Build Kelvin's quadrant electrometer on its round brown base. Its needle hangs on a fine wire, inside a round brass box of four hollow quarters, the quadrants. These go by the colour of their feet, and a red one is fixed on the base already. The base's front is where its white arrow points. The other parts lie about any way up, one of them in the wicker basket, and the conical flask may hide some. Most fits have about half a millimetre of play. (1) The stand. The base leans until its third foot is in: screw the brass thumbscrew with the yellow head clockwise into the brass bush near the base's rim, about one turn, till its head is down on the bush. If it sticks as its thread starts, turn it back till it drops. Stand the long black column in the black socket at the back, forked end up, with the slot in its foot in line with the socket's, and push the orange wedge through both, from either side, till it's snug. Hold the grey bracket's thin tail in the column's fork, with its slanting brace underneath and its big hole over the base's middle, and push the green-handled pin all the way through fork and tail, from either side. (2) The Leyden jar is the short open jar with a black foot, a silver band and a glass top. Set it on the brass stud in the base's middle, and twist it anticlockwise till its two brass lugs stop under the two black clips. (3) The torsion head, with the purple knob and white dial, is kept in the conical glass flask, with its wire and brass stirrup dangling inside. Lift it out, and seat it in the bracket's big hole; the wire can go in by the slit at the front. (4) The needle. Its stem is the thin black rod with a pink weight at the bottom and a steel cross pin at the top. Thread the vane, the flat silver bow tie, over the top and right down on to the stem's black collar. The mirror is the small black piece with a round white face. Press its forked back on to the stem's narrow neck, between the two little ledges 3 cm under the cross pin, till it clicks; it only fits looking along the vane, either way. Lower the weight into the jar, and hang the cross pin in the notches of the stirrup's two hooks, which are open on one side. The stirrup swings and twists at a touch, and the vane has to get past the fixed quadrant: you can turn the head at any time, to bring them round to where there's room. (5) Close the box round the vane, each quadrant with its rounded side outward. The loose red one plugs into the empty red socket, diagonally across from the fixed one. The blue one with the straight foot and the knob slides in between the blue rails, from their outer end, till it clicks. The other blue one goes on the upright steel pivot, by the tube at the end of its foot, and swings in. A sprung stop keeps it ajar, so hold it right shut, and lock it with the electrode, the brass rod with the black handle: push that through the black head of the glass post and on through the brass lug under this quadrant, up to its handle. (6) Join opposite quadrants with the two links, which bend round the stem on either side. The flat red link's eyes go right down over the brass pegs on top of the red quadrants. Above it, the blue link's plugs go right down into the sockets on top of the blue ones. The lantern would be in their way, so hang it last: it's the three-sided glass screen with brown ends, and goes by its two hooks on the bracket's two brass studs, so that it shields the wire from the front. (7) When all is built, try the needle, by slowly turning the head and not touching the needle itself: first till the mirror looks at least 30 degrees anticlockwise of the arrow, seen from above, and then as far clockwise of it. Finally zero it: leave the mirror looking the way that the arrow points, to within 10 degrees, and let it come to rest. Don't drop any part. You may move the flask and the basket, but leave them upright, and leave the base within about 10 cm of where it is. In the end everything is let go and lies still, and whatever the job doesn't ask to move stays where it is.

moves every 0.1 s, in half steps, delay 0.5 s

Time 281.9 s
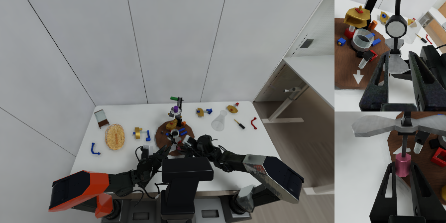C552 R508683326424554537548506588016 L497664323554518582576448461022

L500502506
L500498506
L500496502
L502496502
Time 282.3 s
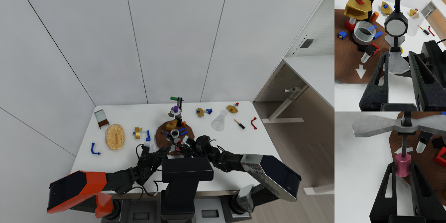C552 R508684325425555537547506588016 L497667323557525579576448461022

L502496502
L500496502
hold
hold
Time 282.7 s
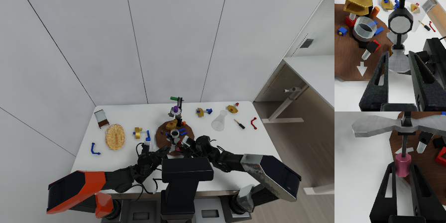C552 R507684325425555537548507588016 L497668324558527577576448461022

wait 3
L511506517498500498500
L518510529496500494500
L515514527
L513514523496498498500
L513510521
L513510521498500498500
L509508515
L507508512
